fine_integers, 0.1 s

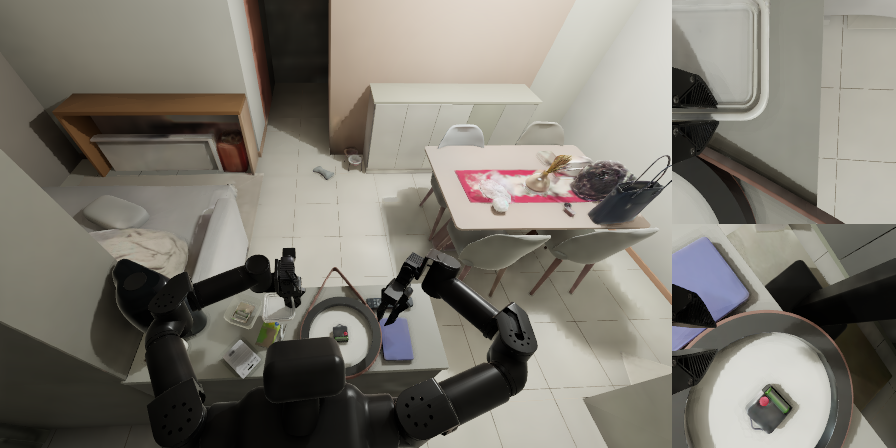R 331 -261 141, -33 27 -91, 64 77 0, 19. L 429 69 83, -1 0 -100, 4 -100 0, 11. Camera -75 -50 1149, 65 -4 -76, -4 -100 2
33131,-26147,14079,-9214,-25621,-2079,1924,42858,6910,8309,-31399,-668,153,1095

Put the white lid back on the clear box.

33122,-26145,14077,-9210,-25623,-2076,1852,41943,11376,8668,-31374,981,6,0
